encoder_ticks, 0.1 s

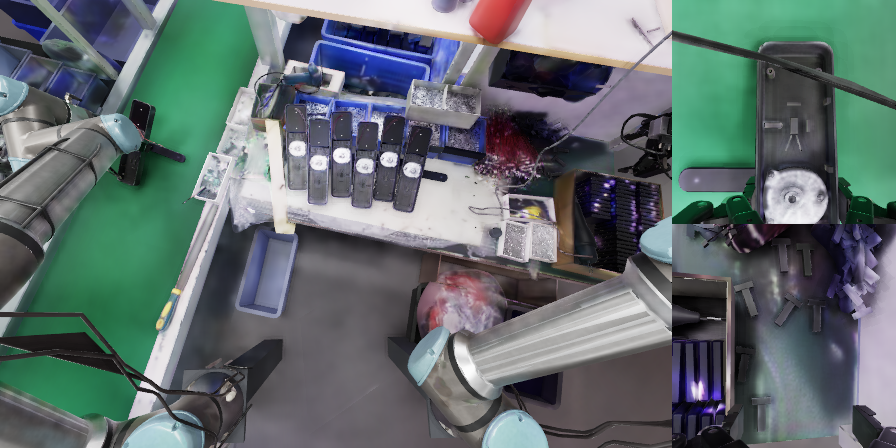R joints 39 -49 72 -121 -83 52, 622 -804 103, 20 -4 -98, 96 -21 20, 88. L joints 105 -51 85 -137 -99 36, 699 582 49, 25 -10 -96, 39 92 0, 62. Camera 264 6 767, 25 -1 -97, -2 -100 1
2493,1489,2862,669,1106,2644,88,3238,1470,3016,492,917,2463,62

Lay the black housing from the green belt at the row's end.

2493,1489,2861,668,1106,2644,88,3238,1461,3009,510,919,2463,23
